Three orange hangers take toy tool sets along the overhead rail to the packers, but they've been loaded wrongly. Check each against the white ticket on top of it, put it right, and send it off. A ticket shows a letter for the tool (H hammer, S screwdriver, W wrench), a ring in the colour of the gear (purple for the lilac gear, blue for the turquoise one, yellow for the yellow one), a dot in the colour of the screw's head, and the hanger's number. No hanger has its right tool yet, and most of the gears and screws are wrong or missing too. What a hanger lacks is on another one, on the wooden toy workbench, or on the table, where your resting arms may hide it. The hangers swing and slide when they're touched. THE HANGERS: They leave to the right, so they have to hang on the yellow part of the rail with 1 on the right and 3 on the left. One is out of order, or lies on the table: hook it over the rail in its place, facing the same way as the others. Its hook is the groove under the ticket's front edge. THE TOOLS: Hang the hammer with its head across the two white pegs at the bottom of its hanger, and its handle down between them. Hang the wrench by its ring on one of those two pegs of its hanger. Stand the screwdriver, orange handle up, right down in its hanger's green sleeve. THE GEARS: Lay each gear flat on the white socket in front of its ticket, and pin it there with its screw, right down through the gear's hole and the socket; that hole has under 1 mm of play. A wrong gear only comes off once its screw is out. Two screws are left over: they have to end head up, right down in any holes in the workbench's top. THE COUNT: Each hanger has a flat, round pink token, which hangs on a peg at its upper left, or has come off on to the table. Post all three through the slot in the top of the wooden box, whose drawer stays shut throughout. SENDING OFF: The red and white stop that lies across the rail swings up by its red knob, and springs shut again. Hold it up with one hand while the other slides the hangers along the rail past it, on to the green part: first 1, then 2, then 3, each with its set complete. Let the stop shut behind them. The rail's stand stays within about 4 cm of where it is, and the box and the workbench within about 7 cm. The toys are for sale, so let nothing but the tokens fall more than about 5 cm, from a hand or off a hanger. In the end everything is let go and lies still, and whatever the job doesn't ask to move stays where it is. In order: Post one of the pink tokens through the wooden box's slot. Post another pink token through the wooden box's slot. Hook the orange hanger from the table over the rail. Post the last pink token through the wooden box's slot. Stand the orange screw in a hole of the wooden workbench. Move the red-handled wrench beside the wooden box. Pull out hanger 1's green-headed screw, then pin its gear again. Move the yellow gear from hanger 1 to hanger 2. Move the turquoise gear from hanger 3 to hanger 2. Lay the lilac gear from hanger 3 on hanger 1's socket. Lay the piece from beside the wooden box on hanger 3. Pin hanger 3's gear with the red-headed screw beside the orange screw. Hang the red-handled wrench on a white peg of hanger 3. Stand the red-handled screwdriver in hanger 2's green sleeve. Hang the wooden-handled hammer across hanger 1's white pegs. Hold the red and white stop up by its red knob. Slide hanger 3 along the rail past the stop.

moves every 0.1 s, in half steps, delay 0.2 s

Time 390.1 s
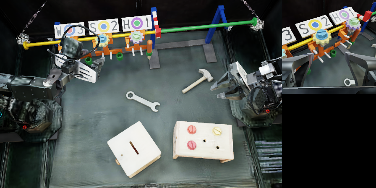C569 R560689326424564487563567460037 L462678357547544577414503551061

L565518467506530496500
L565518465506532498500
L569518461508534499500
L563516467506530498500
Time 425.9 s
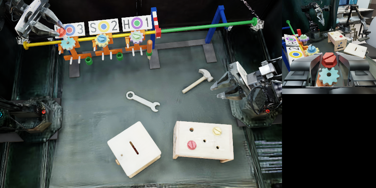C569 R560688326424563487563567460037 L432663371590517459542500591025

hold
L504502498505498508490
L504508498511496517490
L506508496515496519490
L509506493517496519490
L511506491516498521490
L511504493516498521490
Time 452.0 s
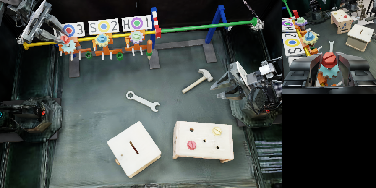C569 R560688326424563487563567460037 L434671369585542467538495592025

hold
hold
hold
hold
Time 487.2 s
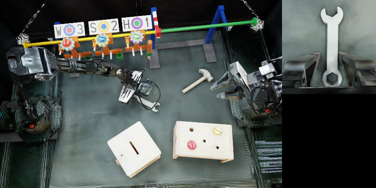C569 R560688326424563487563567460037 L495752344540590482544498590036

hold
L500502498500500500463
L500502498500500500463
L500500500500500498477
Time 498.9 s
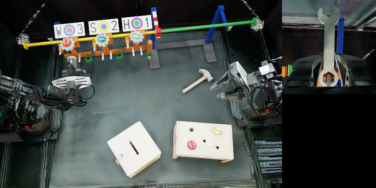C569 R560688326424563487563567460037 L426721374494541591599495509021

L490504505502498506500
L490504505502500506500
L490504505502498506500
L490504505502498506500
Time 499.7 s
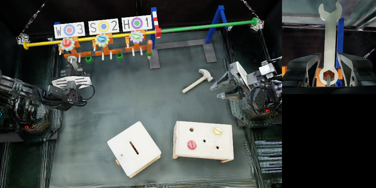C569 R560688326424563487563567460037 L426721374494541591600495509031

L488504505502498506500
L490504503502500506500
L490504505502498506500
L488504505502498506500
L490504503502500506500
L490504505502500506500
L490504505502500506500
L490504505502500506500
L490504505502498506500
L490504505502498506500
L488504505502498506500
L488504505502498506500
L490504503501500508500
L490504505502498506500
L488504505502498506500
L490504505502498506500
L490504505502498506500
L488504505502498506500
L490504505502498506500
L490504505501500508500
L491496481501500508500
L493486461502498506500
L497484460504500506500
L502488472504502504500
L500490480
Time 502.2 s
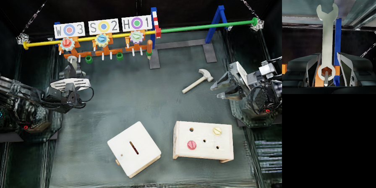C569 R560688326424563487563567460037 L426719369493541591599496510031

L504490478
L530488476504502506500
L558484474503502508500
L570484475505502510500
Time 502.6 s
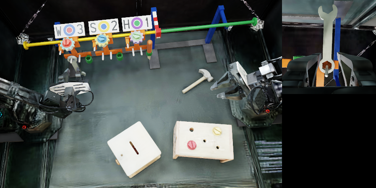C569 R560688326424563487563567460037 L427717365493540591599496510031

L577484484507500509500
L581486492508500507500
L580484500510500507500
L552490504508500507500
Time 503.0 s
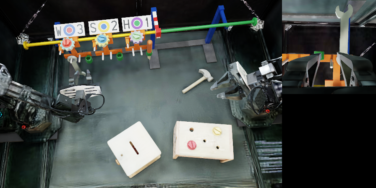C569 R560688326424563487563567460037 L441714362492538592600498509031

L550486508508498507500
L561482511508498505500
L575476512510498505500
L549484512508498505500
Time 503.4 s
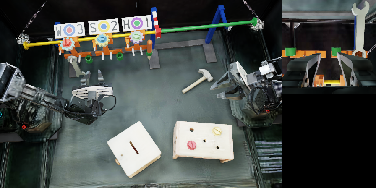C569 R560688326424563487563567460037 L452712361492535593600499509031

L549484512508498505500
L563484513508498505500
L575478514510498503500
L549484512508498503500
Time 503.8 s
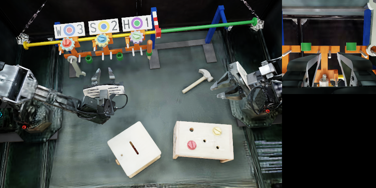C569 R560688326424563487563567460037 L463709362491532594600500509031

L549484514508498503500
L563480515510498505500
L577478518510498503500
L551484516508498503500
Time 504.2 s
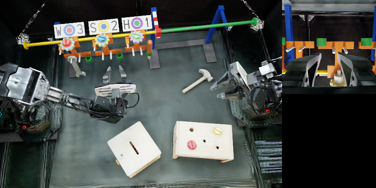C569 R560688326424563487563567460037 L474706362491529595600500510031

L551486518508498503500
L563482517510498503500
L575476520512498501500
L549482518508498501500
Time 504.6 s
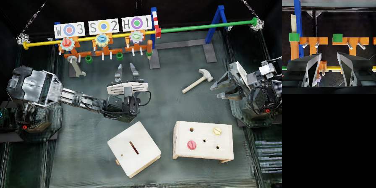C569 R560688326424563487563567460037 L485704364491525596600500510031

L551482518508498501500
L557480516510498503500
L561478519510498503500
L551478516508498501500
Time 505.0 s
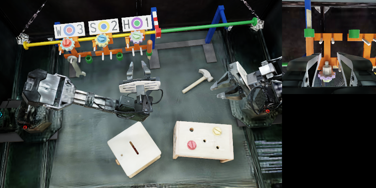C569 R560688326424563487563567460037 L496701365491522597600500510031

L534490527508498501500
L522498532506498500500
L516500533506498500500
L512500531
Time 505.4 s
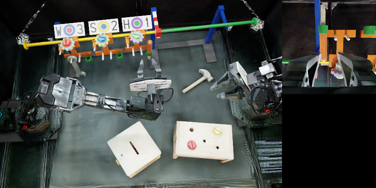C569 R560688326424563487563567460037 L504701367491519598600500510031

L510500527
L510498525
L508500525
L506500525
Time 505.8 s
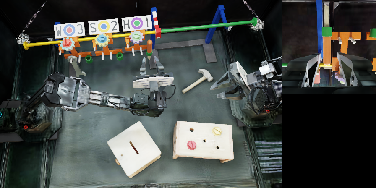C569 R560688326424563487563567460037 L506702370490518598600499510031

L504496524506498500500
L505494518
L501492514
L499492514
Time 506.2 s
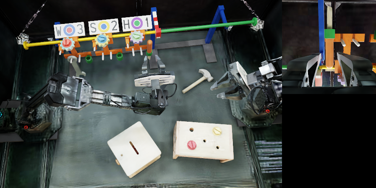C569 R560688326424563487563567460037 L507703372490517598600500510031

L499490512
L499492512
L499490512
L499492512
L497490512
L497490514
L497490512
L497490514
L497490514
L497490512
L499492512
L497490512
L497492512
L497490512
L499490512
L499490512
L499492510
L499494508
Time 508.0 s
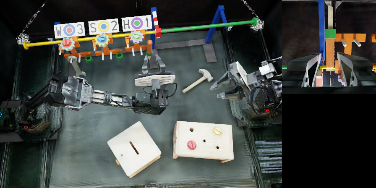C569 R560688326424563487563567460037 L507703373490516598599500510031

L500494506
L498496506
L500496506
L500496506
L496504522
L494512532500500498500
L492514531
L490510531
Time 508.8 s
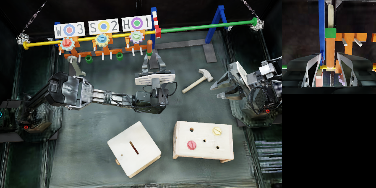C569 R560688326424563487563567460037 L507703375490516598600499510031

L494506526
L494504526
L493504519
L495502518
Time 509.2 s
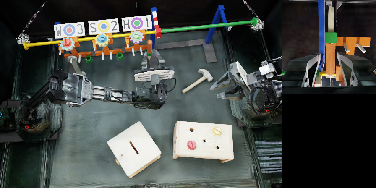C569 R560688326424563487563567460037 L506705379491517598599498510031

L495502518
L493500519
L492502521
L493502517
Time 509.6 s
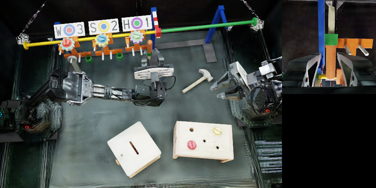C569 R560688326424563487563567460037 L506705381491517598600499510031

L495498512
L495498508
L496498504
L494500504
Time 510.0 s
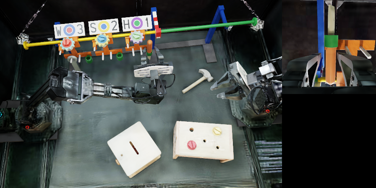C569 R560688326424563487563567460037 L506705383490517598599499510031

L494500504
L496498504
L496498504
L496498506
L496498504
L496500504
L496498504
L496498502
L496498502
L500494500
L500496500
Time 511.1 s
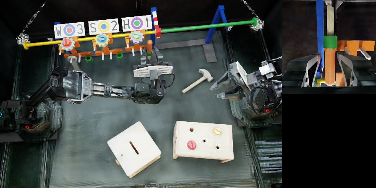C569 R560688326424563487563567460037 L505706383490516598599499510031

L500494500
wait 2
L500496500
L498496502
hold
L500494500
L500496500
hold
L500494500
L500496500502498498468
L498496500500498498468
L500496500500500498480
L502496500500500498481
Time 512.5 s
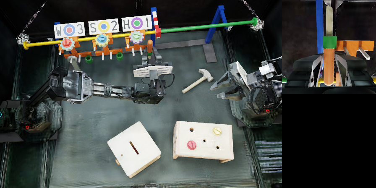C569 R560688326424563487563567460037 L505706383490516598599499511020

L500498500500500498481
hold
L502496500
hold
hold
L502496500
L500496500
hold
hold
hold
L500496500
hold
L502494500
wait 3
L500484496
L503468492
L501458490
L503452486
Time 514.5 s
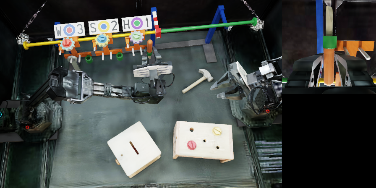C569 R560688326424563487563567460037 L505705384490516598599499511020

L503444482
L506438478
L506432476
L508432475
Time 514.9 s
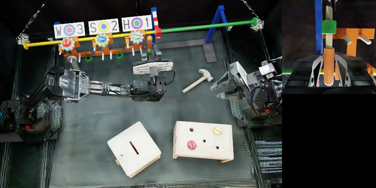C569 R560688326424563487563567460037 L505697383489516598599499512020

L506434474
L506434474
L506454478
L505474482
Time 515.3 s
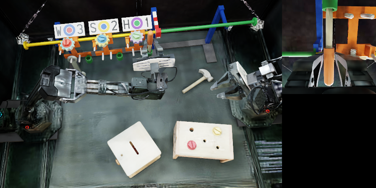C569 R560688326424563487563567460037 L505686381489515598599499512020

L505488486
L505492488
L505492488
L505496490
